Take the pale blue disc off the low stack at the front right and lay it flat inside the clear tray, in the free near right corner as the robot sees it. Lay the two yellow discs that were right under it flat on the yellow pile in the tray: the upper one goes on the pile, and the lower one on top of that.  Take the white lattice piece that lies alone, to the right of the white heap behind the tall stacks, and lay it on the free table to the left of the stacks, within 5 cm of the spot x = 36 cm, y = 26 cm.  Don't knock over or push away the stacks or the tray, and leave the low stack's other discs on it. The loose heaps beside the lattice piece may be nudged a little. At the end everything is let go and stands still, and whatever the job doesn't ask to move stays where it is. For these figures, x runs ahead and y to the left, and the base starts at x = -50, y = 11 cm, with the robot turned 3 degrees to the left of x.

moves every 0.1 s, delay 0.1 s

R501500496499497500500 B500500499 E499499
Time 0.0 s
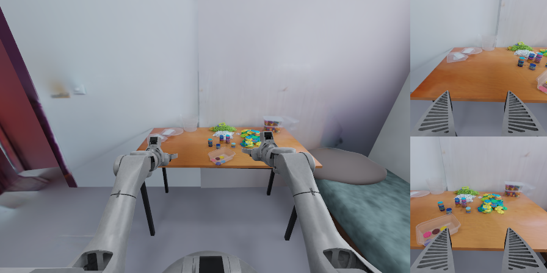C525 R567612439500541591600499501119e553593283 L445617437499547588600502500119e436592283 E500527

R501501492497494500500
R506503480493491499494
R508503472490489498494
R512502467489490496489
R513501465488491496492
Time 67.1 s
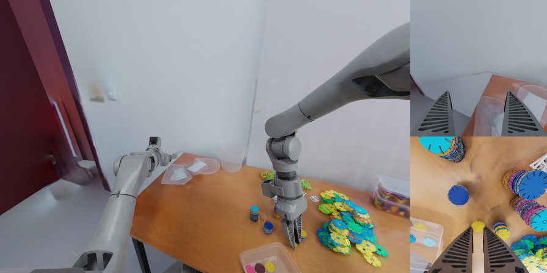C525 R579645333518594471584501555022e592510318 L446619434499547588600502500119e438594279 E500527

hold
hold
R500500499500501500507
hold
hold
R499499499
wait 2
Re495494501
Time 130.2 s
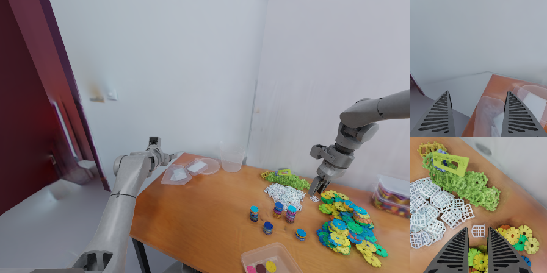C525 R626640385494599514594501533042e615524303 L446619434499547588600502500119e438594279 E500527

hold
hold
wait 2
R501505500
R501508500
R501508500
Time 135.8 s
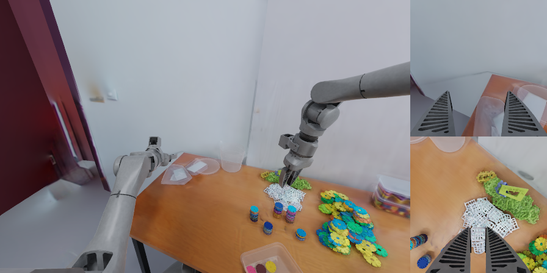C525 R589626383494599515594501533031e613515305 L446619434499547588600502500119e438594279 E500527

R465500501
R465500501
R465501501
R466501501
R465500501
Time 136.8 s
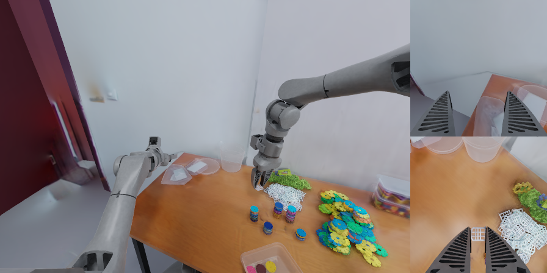C525 R558626382494599514594501533031e601513313 L446619434499547588600502500119e438594279 E500527

R465500500e486506509
R466501500e486508509
R467503498
R466502500
R466500501
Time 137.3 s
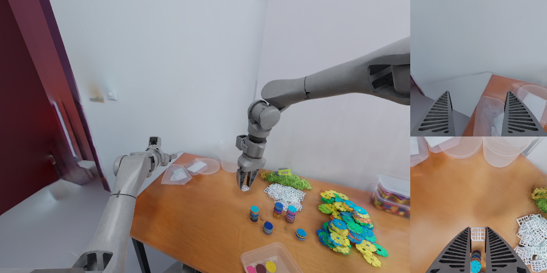C525 R544626382494599514594501534031e595514317 L446619434499547588600502500119e438594279 E500527

R466501500
R466502500
R467508500
R468512500
R473519499
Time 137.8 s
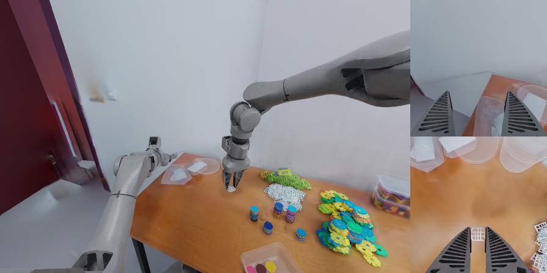C525 R528628382494599515594500534031e585516321 L446619434499547588600502500119e438594279 E500527

R478523499e488523504
R486517498e494519502
R495518498
R496517501
R494515501
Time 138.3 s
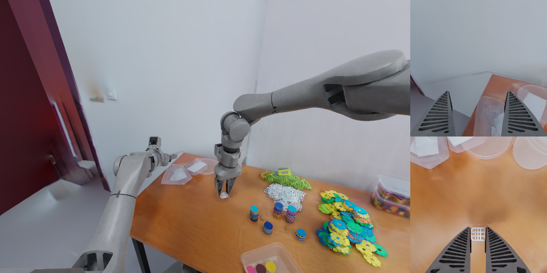C525 R522636381494599514594501534031e581523322 L446619434499547588600502500119e438594279 E500527

R495513501
R497512501
R498511501
R499509501
R499508501
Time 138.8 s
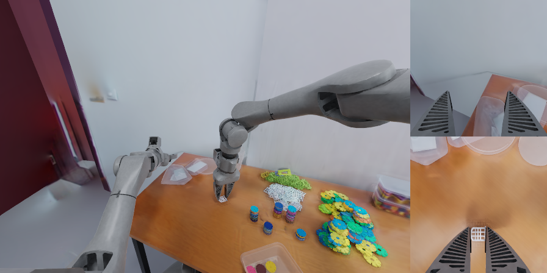C525 R521642381494599514594501534031e579527323 L446619434499547588600502500119e438594279 E500527

R499508501
R499507501
R499506501
R499506501
R499504501
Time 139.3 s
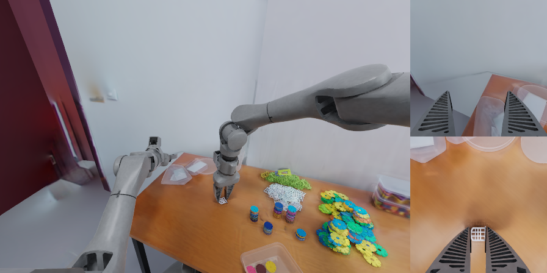C525 R521644381494599514594501534031e579528323 L446619434499547588600502500119e438594279 E500527

R499503501
R499502501
R499502501
R499501501
R499501501
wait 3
R500500500500500500514
R500500500500500500511
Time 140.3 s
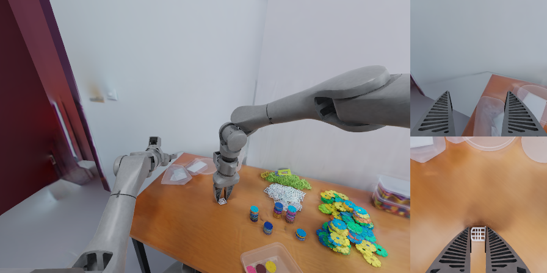C525 R521645381494599514594501533034e578529323 L446619434499547588600502500119e438594279 E500527

R500500500500500500506
hold
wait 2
R500494499
R500487498
R501472496
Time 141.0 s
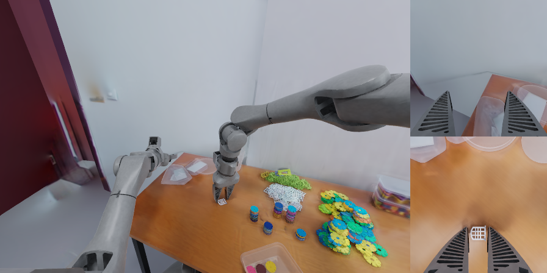C525 R520645381494599515594501534042e579529323 L446619434499547588600502500119e438594279 E500527

R501461494
R500460495
R500463496
R500477497
R499489499
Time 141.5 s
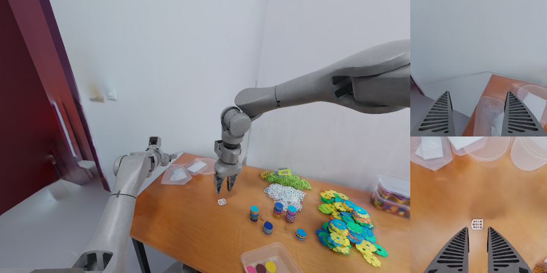C525 R522631379494599515594501533042e583519322 L446619434499547588600502500119e438594279 E500527

R498496498
R498497497
R498497497
R497497498
R498498499
hold
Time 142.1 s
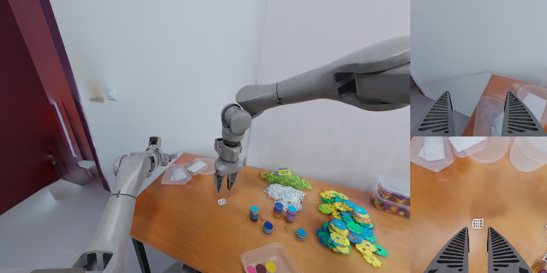C525 R522628379494599515594501533042e583518322 L446619434499547588600502500119e438594279 E500527

hold
hold
hold
hold
hold
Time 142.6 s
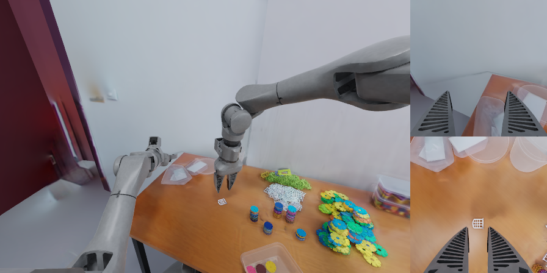C525 R521628379494599515594501533042e583518322 L446619434499547588600502500119e438594279 E500527

hold
hold
hold
hold
hold
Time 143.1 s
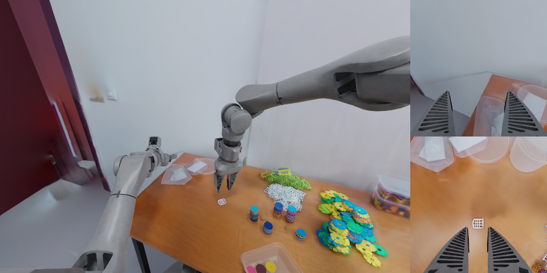C525 R521628379494599515594501533042e583518322 L446619434499547588600502500119e438594279 E500527

hold
hold
hold
hold
hold
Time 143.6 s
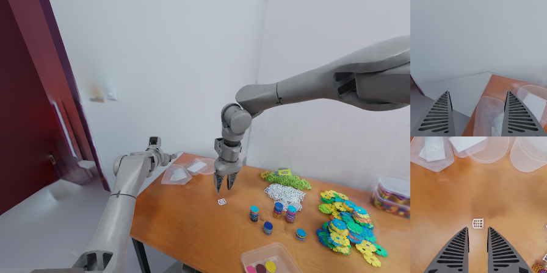C525 R521628379494599515594501533042e583518322 L446619434499547588600502500119e438594279 E500527

done
